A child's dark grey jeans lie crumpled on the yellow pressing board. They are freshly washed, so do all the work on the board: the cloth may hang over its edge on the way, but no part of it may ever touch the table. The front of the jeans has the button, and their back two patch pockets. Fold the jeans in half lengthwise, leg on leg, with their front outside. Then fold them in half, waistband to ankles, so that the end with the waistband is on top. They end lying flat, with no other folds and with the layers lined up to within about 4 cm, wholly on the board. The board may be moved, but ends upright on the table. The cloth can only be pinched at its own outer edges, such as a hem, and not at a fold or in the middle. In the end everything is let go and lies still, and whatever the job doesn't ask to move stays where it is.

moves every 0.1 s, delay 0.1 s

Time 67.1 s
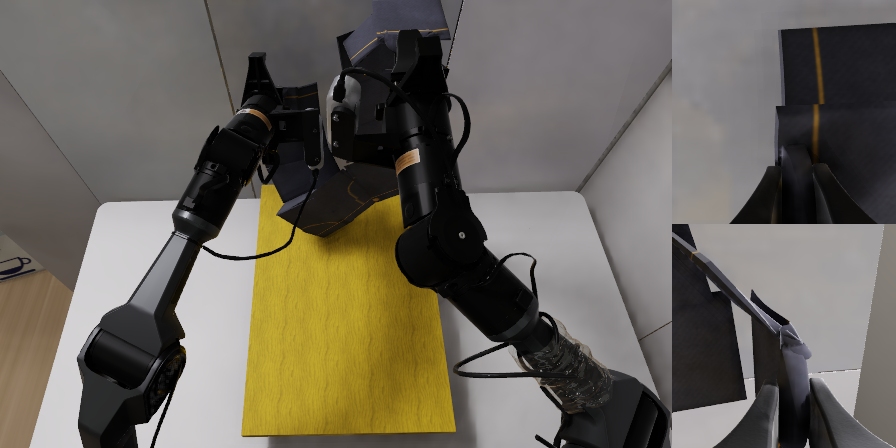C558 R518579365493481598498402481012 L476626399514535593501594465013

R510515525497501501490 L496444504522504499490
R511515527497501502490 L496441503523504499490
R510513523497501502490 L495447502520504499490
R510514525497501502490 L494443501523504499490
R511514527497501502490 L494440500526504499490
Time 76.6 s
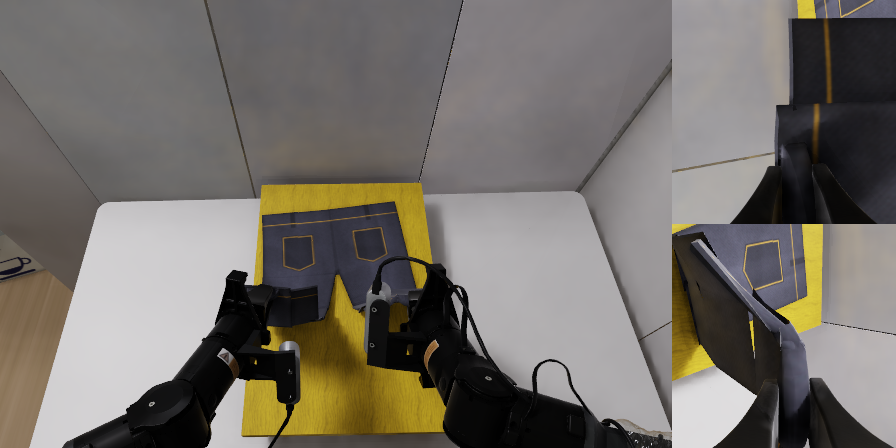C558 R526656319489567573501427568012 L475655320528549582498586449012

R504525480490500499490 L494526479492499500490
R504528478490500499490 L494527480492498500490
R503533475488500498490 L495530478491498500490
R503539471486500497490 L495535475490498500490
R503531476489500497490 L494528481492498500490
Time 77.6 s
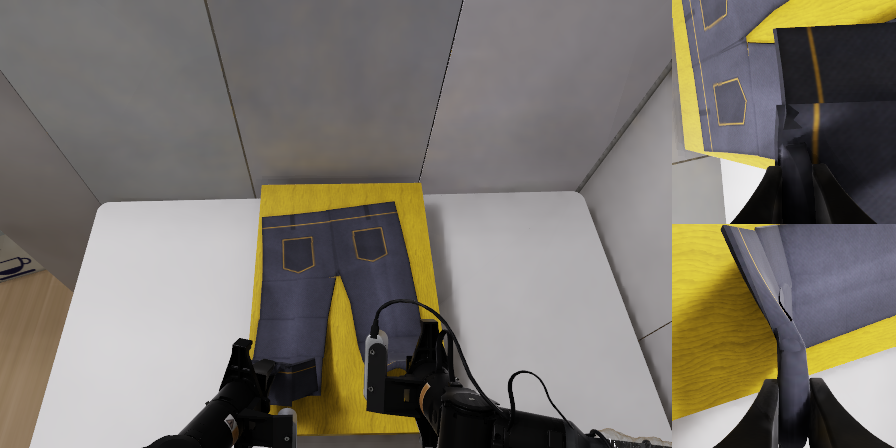C558 R528679301493587548501452587012 L474679301530568567496571429012

R500537474488498497490 L496531479492499502490
R500542470487498496490 L495537476490500503490
R500534476489498497490 L496530482492500503490
R501535478489499496490 L497528484493499502490
R501537480490499496490 L499527485494499502490
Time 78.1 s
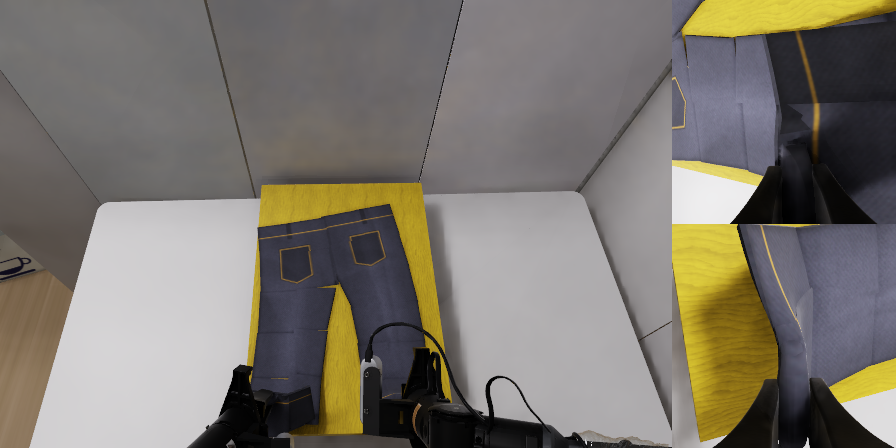C558 R528691293495593535500465594012 L473689293529575559495563422012

R502539481490499495490 L499527485494499502490
R503534484491500495490 L499523488495499502490
R503527493494501496490 L499518498497497503490
R504523500496502497490 L499514506499495504490
R505520504497502497490 L499511511500494504490
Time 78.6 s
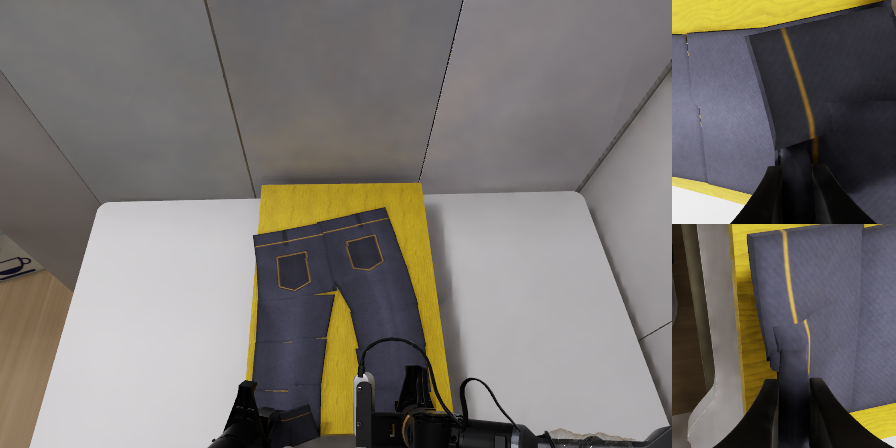C558 R527702289499596526499474596012 L473698289526580555495558418012

R505518504497502497490 L500509512501494503490
R505515503498501497490 L501506511502496503490
R505514503498501497490 L502504511503496502490
R506514503498501497490 L502503510502497502490
R506514503498501497490 L502503510502497502490
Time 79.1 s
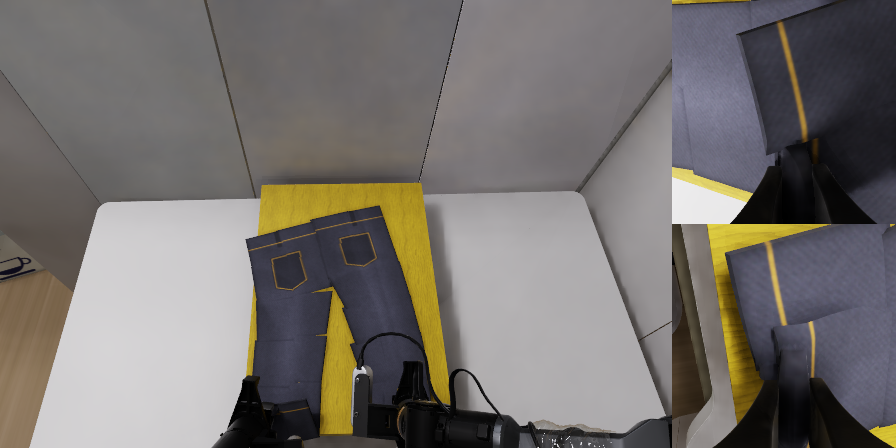C558 R527706291501597524504476597012 L473701292519581556498557418012

R506513502498500498490 L501504510502497503490
R505510500 L501502508502498502490
R505508498 L499501506502498502490
R505506497499499497490 L497501506502498502490
R506506497499499497490 L497502505502499502490
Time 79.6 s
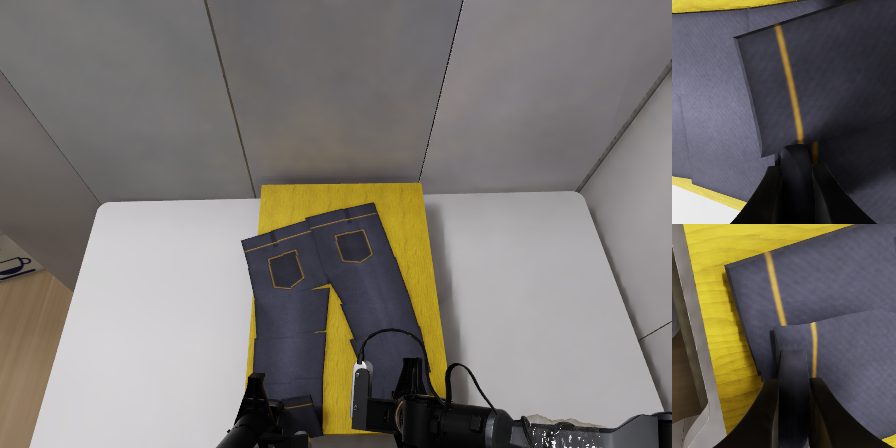C558 R527708292501597524505476597012 L474701293518581556499557418012

R506506497499499497490 L497502505502499502490
R505505497499498497490 L496502505502499502490
R505505497 L496502505502499502490
R504503498 L496501504
R502502499 L496501503
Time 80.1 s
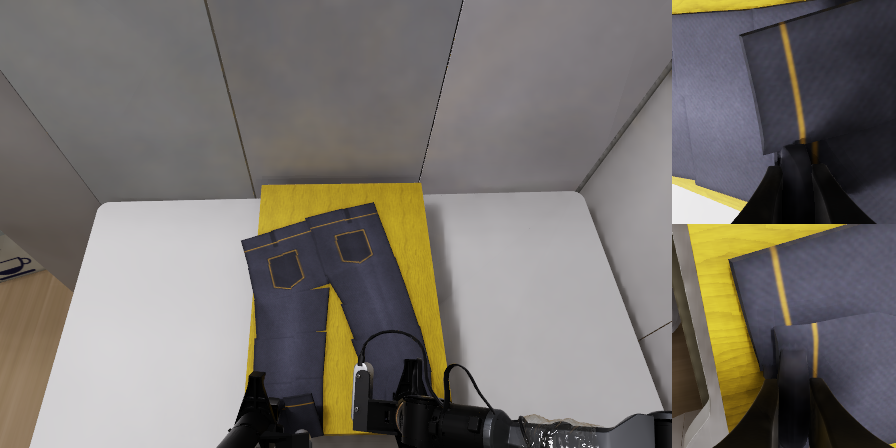C558 R528709292503597523504477597012 L474702294517580557499558419012

L497501501
hold
hold
hold
L501499499
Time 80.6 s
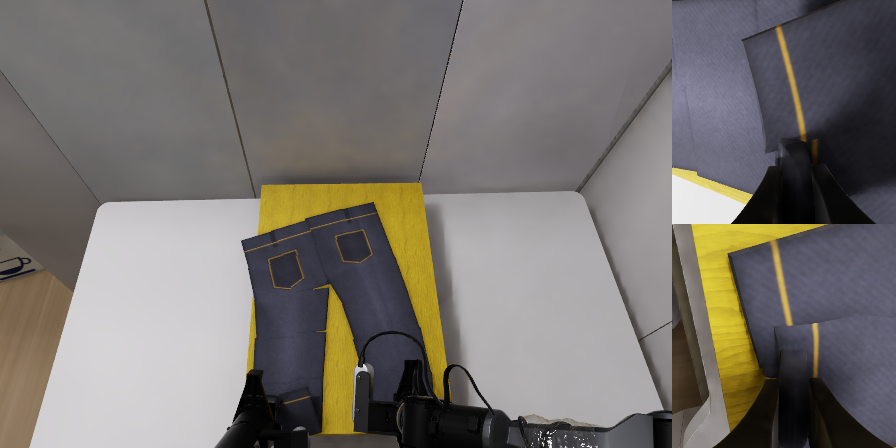C558 R528709292503597523504477597012 L473702295515580558499559419012

hold
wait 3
L501498502502501499490
L501497505504501499490
L501493514509502497490
L501489521513502495490
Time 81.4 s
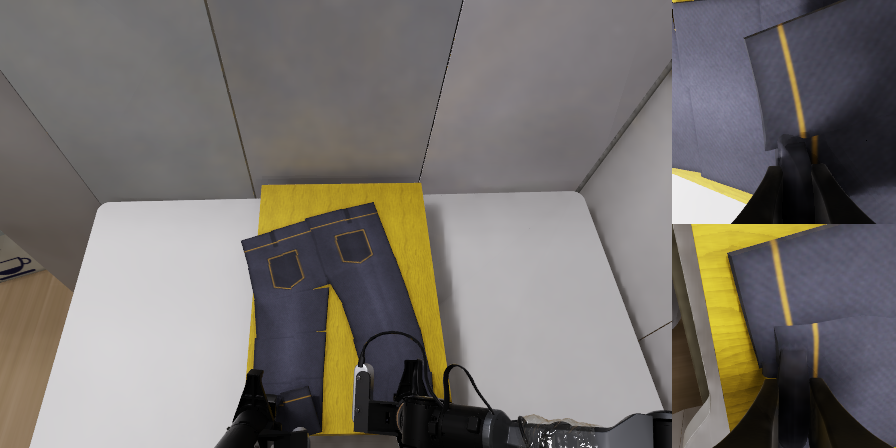C558 R528709292504597523504477597012 L473701296516578561498562421012

L501486528517503495490
L502485532518503495490
L503486534516501497490
L503488534513499499490
L502493523508498500490
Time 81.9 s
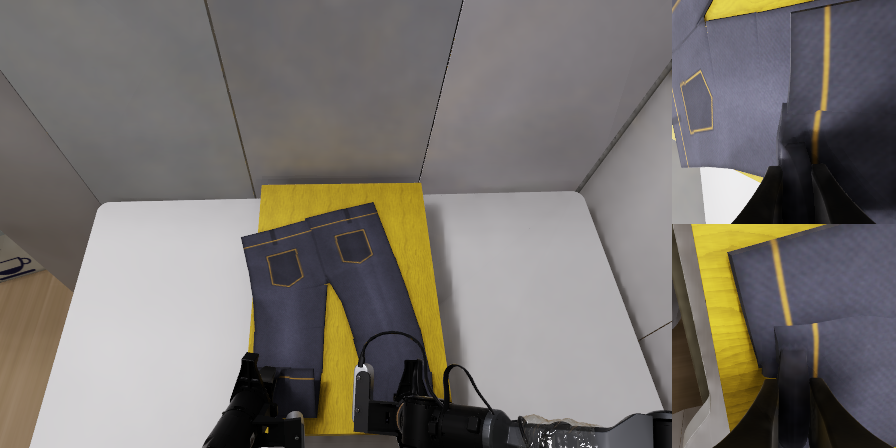C558 R528709292504597523504477597012 L472696308520562576498578437012

L503495521506498501490
L503494521506497501490
L503493523506496501490
L503494516504497500490
L502494515504497500490
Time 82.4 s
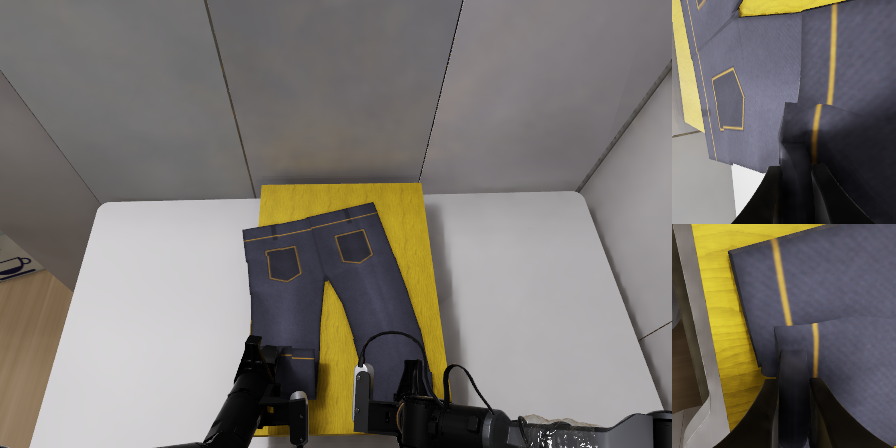C558 R528709292504597523504477597012 L472695315517557580498582442012

L501495514504497501490
L501495514504497501490
L500494514504497500490
L500494514504497500490
L501495514504497500490
